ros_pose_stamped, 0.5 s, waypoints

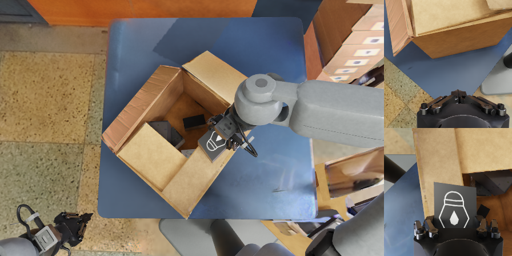R 382 -235 362, 1 20 -98, 100 3 2, 71. L 475 203 347, 3 -28 -96, -100 7 -5, 0. Camera 357 -101 1138, 13 -12 -98, -68 -74 0
right_pose: {position: {x: 0.3823, y: -0.2352, z: 0.3619}, orientation: {x: -0.694, y: -0.713, z: -0.077, w: 0.067}}
right_gripper: {position: 0.0713}
left_pose: {position: {x: 0.4754, y: 0.2032, z: 0.3467}, orientation: {x: 0.673, y: -0.726, z: 0.113, w: 0.085}}
left_gripper: {position: 0.0000}

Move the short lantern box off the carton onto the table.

right_pose: {position: {x: 0.4163, y: -0.3434, z: 0.4152}, orientation: {x: -0.682, y: -0.725, z: -0.078, w: 0.063}}
right_gripper: {position: 0.0313}
left_pose: {position: {x: 0.4755, y: 0.2032, z: 0.3468}, orientation: {x: 0.673, y: -0.726, z: 0.113, w: 0.085}}
